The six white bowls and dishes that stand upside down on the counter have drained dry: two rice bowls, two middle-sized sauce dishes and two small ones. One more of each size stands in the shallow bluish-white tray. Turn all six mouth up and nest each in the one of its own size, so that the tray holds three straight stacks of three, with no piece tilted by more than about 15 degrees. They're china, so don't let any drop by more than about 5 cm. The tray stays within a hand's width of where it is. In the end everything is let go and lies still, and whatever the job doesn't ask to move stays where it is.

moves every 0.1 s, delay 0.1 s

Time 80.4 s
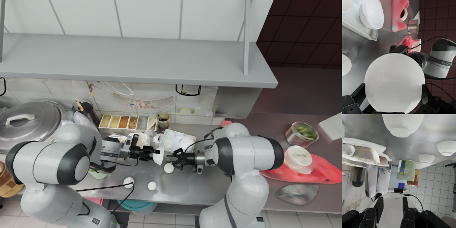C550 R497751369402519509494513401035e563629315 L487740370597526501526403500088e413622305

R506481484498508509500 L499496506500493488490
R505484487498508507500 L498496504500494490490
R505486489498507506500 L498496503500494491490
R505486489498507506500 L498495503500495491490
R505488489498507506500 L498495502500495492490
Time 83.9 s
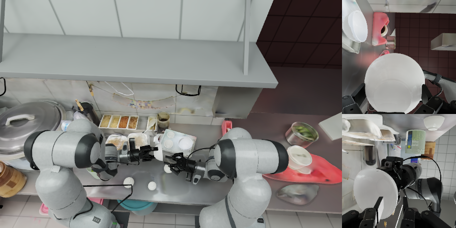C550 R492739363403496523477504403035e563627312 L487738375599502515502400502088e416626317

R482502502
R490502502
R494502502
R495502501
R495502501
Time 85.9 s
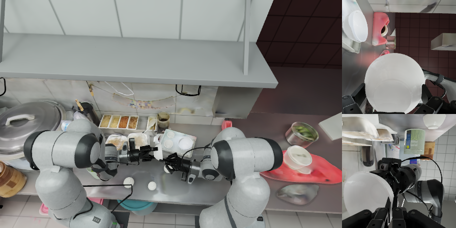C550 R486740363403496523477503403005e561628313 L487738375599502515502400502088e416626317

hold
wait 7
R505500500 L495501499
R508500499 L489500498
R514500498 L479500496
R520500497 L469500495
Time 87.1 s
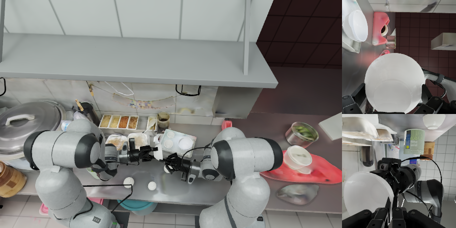C550 R487740363403496522478503403005e561628313 L487738374599502515502400502088e416626317

R522501503501500498496 L471499498
R518501504502499495496 L479496500
R514503508504496489496 L491494499
R513503514506494484496 L497494499
R515501519507492479496 L498495499
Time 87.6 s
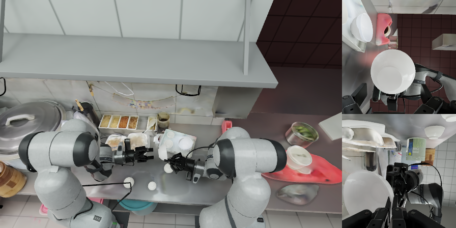C550 R494744365403504523477505403005e563627312 L480740374599504515504400503088e413626317

R517499523508492477496 L498495499
R518498523508492475496 L498496499
R517498522508492475496 L497497500
R515499519507492474496 L498498500
R513500517507492474496
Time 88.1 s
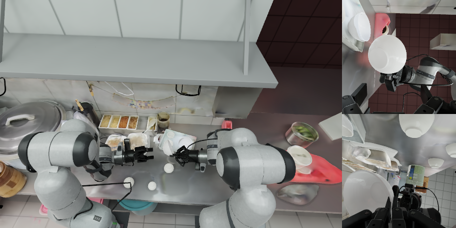C550 R503748375407532517488518402005e563624303 L479738373599502515502400503088e413626317

R512501516507493474496
R512501515507493474496
R512502514507493474496
R513502514507494474496
R513503513507494475496
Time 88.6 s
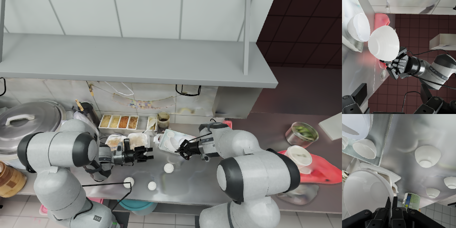C550 R511751384422561515503527404005e561622295 L479738373599502515502400502088e413626316

R514503513507495475496
R515505513508495475496
R517506514508495475496
R518507514509494475496
R520509515509494475496
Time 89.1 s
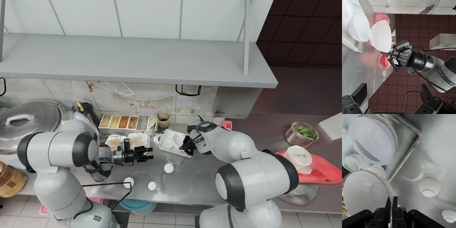C550 R521754391447582519517533407005e559621292 L479738373599502516502400502088e413626316

R521510516509494477496
R519513514508494479496
R516515510507495483496
R513516506505495486496
R510515502504496488496
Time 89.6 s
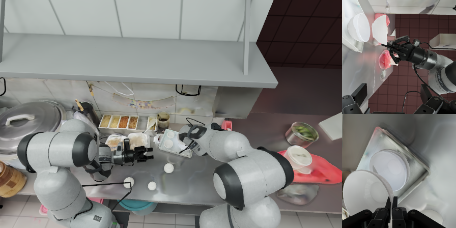C550 R530756399470591529530537412005e558622294 L479738373599502516502400502088e413626316

R508513500503496490496
R506511498502496492496
R504510497501496493496
R504509497501496494496
R504509497501496494496
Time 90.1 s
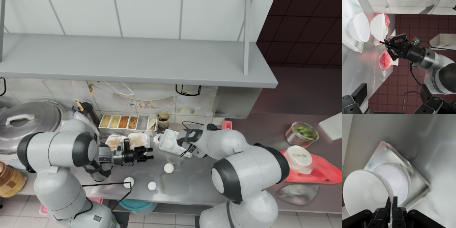C550 R535759402480592533536538415005e557623298 L479738373599502516502400502088e413626316

R505509496501497494496
R504509495500497495496
R502508493499497497496
R501507492499498498496
R501506492
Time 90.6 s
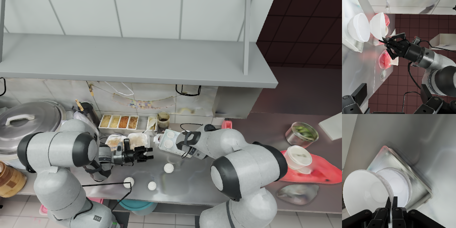C550 R536760404484592534538538416005e557623300 L479738373599502516502400502088e413626316

R501505492
R500506492498497499496
R500505493
R499503495
R499502496
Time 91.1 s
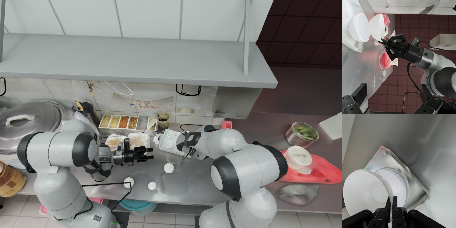C550 R537761402484593534539537416005e557623300 L479738373599502515502400502088e413626316

R499500498
hold
hold
hold
hold
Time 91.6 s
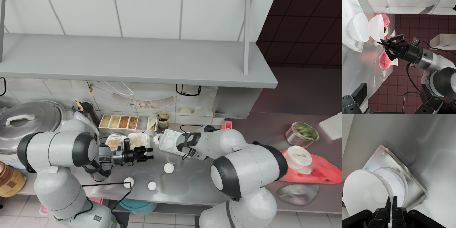C550 R537761402484593533540537416005e557623300 L479738373599502515502400502088e413626316

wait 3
R500498501
R500498501
R500498501
R500498501
R500498501
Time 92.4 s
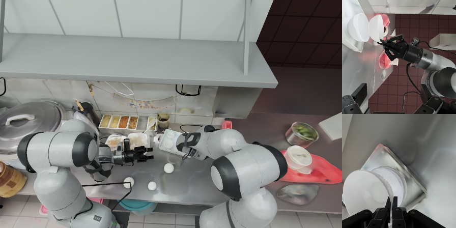C550 R536762401484593532541536416005e557623300 L479738373599502515502400502088e413626316

hold
hold
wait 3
R498516500501501500496
R497531500
R497532501
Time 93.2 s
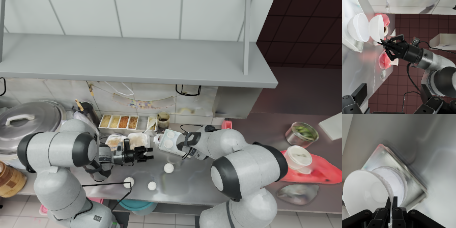C550 R536762401483593533540537416005e557623301 L479738373599502515502400502088e413626316

R498537505501500497496
R501537508501501497496
R502532508502501497496
R503528508502501497496
R504520507502501497496
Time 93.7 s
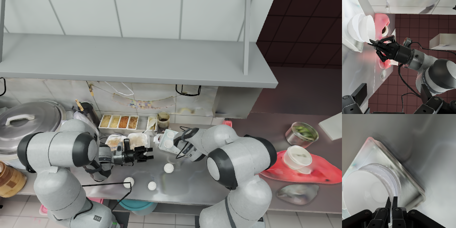C550 R534771400482593532541537417005e556626309 L479738373599502515502400502088e413626316

R504515506501502498496
R504510504501502498496
R503509502
R503509501500501497496
R503509501500502497496
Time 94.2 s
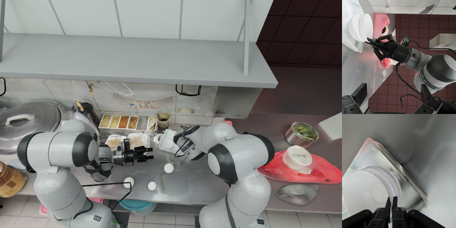C550 R535773402482593533541538417005e557628314 L479738373599502515502400502088e413626316

R502509501
R502509500
R501508500499501499524
R500506500499501500524
R500504501500501500522
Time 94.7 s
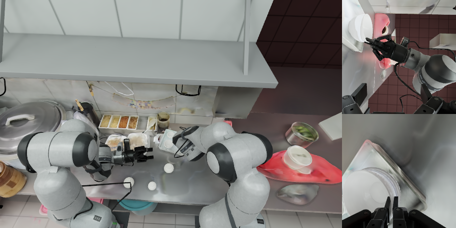C550 R535775402484593534541537417012e557629315 L479738373599502515502400502088e413626317

R500504500500501500512
R501502500
hold
hold
hold
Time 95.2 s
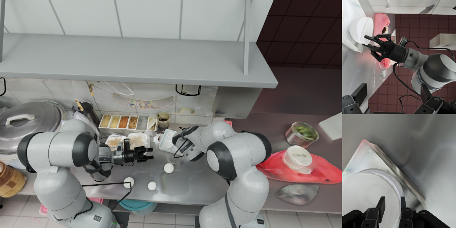C550 R536776402485593534540537416029e557630316 L479738373599502515502400502088e413626317

hold
hold
hold
hold
R501494497
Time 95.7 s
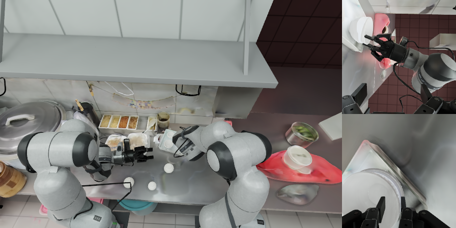C550 R536776402485593534540537416029e557629316 L479738373599502515502400502088e413626317

R502488495
R504476491
R506465486
R496470478498498500540 L499500506498500500500
R486478470496497500540 L498499511497501500500
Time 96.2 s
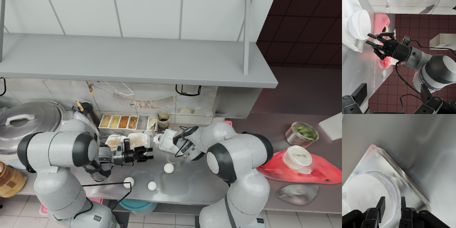C550 R537772404485592535541538417030e556628313 L479738373599502515502400502088e413626317

R473489463495495500540 L497497519494501500500
R464497460494493500540 L496496525491502500500
R466501462493494500537 L496496524491503500500
R465501463493493500528 L496498525490503500500
R465500463493493499518 L496499525489503501500
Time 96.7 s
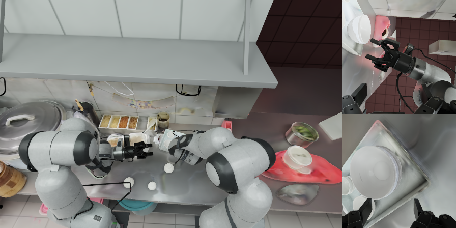C550 R525769397483593532548536420075e554625306 L478736380599502515501400507088e413627318

R464500461493493499509 L496499526489504501500
R476498467494495499500 L498500518491503501500
R476498466494495499500 L498501518491503500500
R475497465493495498500 L498502518491503500500
R469497462493494498500 L498502520490504500500
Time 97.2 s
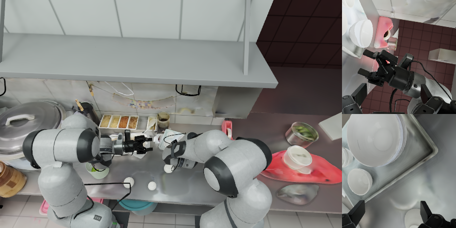C550 R512770389481595526555532423089e551625304 L477736388599504513502401517088e414628321

R478497467494496498500 L499501516492503500500
R478496466494496498500 L500501515491503500500
R476497464493495497500 L500501514491504500500
R471496461493494496500 L500501516490504500500
R478496468494496497500 L500500513492503500500
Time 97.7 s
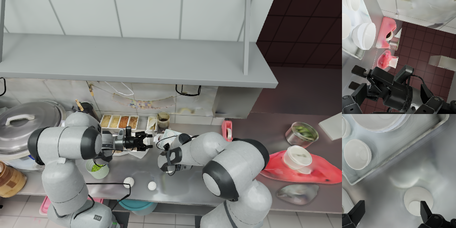C550 R499771381479596519561528426089e549625303 L477736394599506511503403525088e414630325

R476495469494496497500 L500501512491503499500
R474496469494496496500 L501501511490504499500
R469496467494495496500 L501501512489504499500
R477496473495496496500 L500500509492504499500
R476498473495496496500 L501500508491504498500
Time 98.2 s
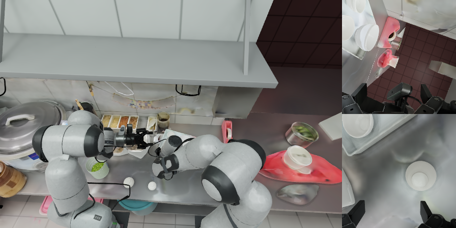C550 R487770372479597514567524430089e548625301 L478737399599507508504406534088e415632328

R475500472494496495500 L501500507490504498500
R469501470494495494500 L501501507489504498500
R477502476495497494500 L501500505492503499500
R475504476495497494500 L501500504491503498500
R474507476495497493500 L501500503490504498500
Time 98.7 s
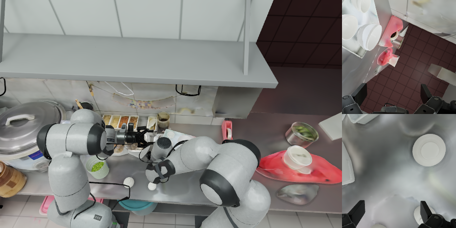C550 R475769365481598509572520434089e545625300 L478738402600508506504409542088e416634331

R468508474495496493500 L500500502488504498500
R476507480496498493500 L500499502491504498500
R475509481496498493500 L500499500490504498500
R474511482496498492500 L500499498489504498500
R469513481497497491500 L500499497488504498500
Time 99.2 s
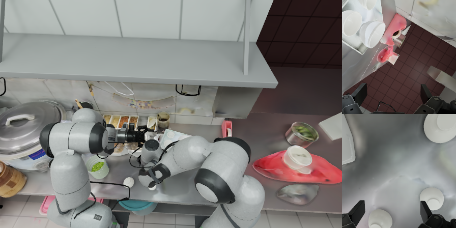C550 R462771358483598504576516437089e541627303 L478739403600507503505414551088e416635333

R477511485497498492500 L500499498490503498500
R476513486498498491500 L499498496490504498500
R475515489499498490500 L499498494489504498500
R473516489499498490500 L499498493488504498500
R478514491500499491500 L499498494490503498500
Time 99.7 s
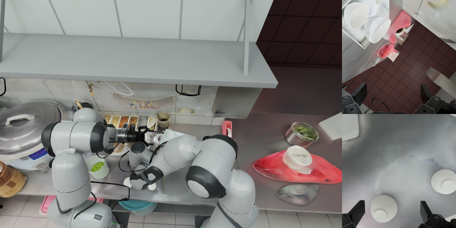C550 R449774352488599501580510441089e534631308 L478739402600506500505420560088e416636335

R482514494500499491500 L499498494490503498500
R486513497501499491500 L499497494491503498500
R489512499501500491500 L499497494492503498500
R491510499501500491500 L499496494493503498500
R494509499502500492500 L499496495494503498500
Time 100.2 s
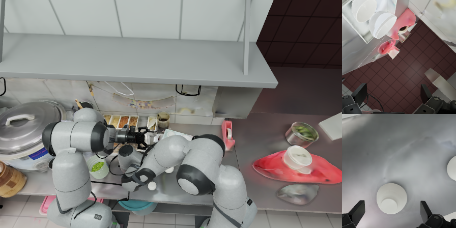C550 R439777348492600499582506444089e527636311 L478740400600506498505426567088e416637335

R497508500502500492500 L499496495494503498500
R500507501502501492500 L499497496495503498500
R501506501502501493500 L499497496495503498500
R501505502503501493500 L499497496495503499500
R502505501503500493500 L499497496495503499500
